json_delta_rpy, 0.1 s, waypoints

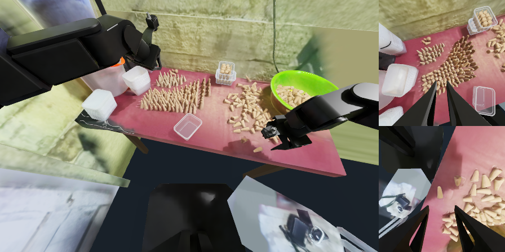R 388 -260 70, -3 18 -98, 97 22 1, 51. L 640 147 192, 50 -27 -82, -48 -88 -1, 19. Base. Camera 218 26 465, 51 0 -86, 0 -100 0

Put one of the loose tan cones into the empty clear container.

{"right": {"position": {"x": -4.6, "y": -0.7, "z": -4.5}, "rotation": {"roll": -0.1, "pitch": 0.3, "yaw": -0.5}, "grip": 0.43}, "left": {"position": {"x": 0.8, "y": 0.8, "z": 0.7}, "rotation": {"roll": 0.1, "pitch": -0.1, "yaw": -0.5}, "grip": 0.20}}
